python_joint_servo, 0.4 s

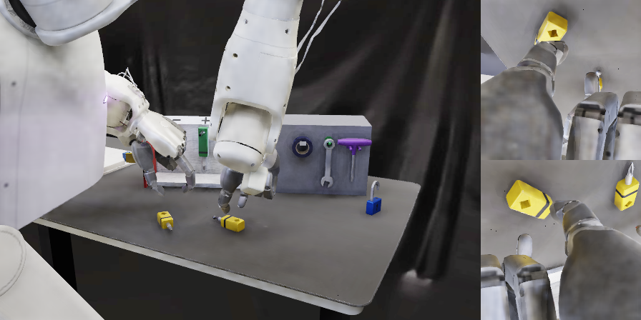R joints 133 -47 -102 120 -67 -45 -11, 302 -283 48, -4 27 -96, -98 17 9, 36, tips -45 -77 198, -42 -119 196, -23 -77 97, -3 -80 91, 15 -86 82. L joints 74 -16 -18 101 -116 14 -19, 285 -146 63, 4 -11 -99, 56 -82 11, 35, tips -45 77 198, -42 119 198, -20 77 100, 0 78 93, 19 82 85. Camera -416 -695 397, 84 46 -29, 48 -87 0
right.servo_j([2.317, -0.827, -1.784, 2.091, -1.163, -0.784, -0.195])
right.gripper.move(0.036)
right.move_thumb(-0.045, -0.077, 0.198)
right.move_index(-0.042, -0.119, 0.196)
right.move_middle(-0.023, -0.077, 0.097)
right.move_ring(-0.003, -0.080, 0.091)
right.move_little(0.015, -0.086, 0.082)
left.servo_j([1.300, -0.286, -0.318, 1.770, -2.017, 0.249, -0.338])
left.gripper.move(0.035)
left.move_thumb(-0.045, 0.077, 0.198)
left.move_index(-0.042, 0.119, 0.198)
left.move_middle(-0.020, 0.077, 0.100)
left.move_ring(0.000, 0.078, 0.093)
left.move_little(0.019, 0.082, 0.085)

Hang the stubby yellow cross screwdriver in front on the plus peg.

right.gripper.move(0.038)
right.move_thumb(-0.045, -0.078, 0.198)
right.move_middle(-0.023, -0.077, 0.098)
right.move_little(0.015, -0.087, 0.082)
left.servo_j([1.098, -0.402, -0.216, 1.689, -1.781, 0.039, -0.155])
left.gripper.move(0.038)
left.move_thumb(-0.044, 0.078, 0.198)
